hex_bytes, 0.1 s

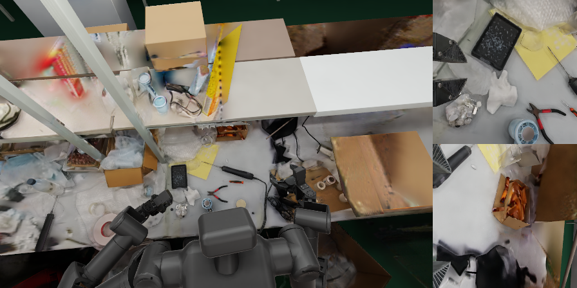R 299 1063 352, -31 57 76, 93 1 37, 108. L -267 1146 217, 27 87 42, 58 20 -79, 24. Camera 1289, -2 91 42, 100 2 0

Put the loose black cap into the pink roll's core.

80080080080080080000078087D88973A71D8F4C97
